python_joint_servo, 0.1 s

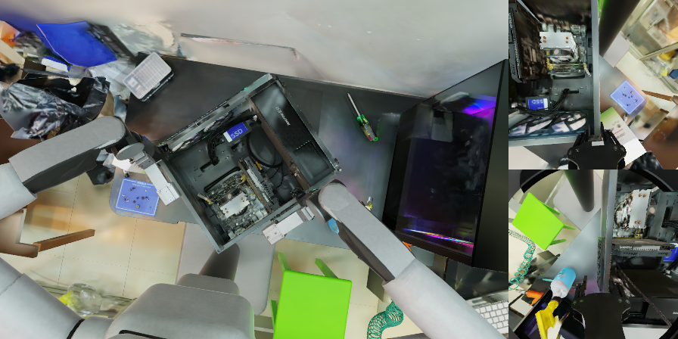R joints 122 60 -132 -118 15 6 72, 313 -225 187, -7 3 -100, 73 68 -3, 51. L joints -118 46 132 -104 -19 -1 -68, 375 194 179, -6 -3 -100, -68 73 2, 24. Camera 338 -84 1028, 6 1 -100, 16 -99 0
right.servo_j([2.128, 1.049, -2.307, -2.052, 0.264, 0.101, 1.261])
right.gripper.move(0.051)
left.servo_j([-2.054, 0.800, 2.296, -1.814, -0.330, -0.019, -1.183])
left.gripper.move(0.024)

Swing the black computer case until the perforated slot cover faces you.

right.servo_j([2.132, 1.065, -2.312, -2.130, 0.309, 0.214, 1.264])
right.gripper.move(0.049)
left.servo_j([-2.034, 0.753, 2.287, -1.717, -0.297, -0.125, -1.183])
left.gripper.move(0.023)
